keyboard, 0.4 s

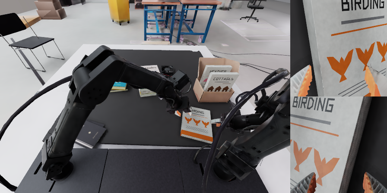R 335 494 327, -46 77 45, 85 52 -1, 42. L 195 484 377, 60 80 0, 76 -57 -31, 48. Camera 539, 0 70 72, 100 0 0

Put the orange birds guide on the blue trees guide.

R> a3 f8 w1 x1 L> d1 f12 s1 j1 x1
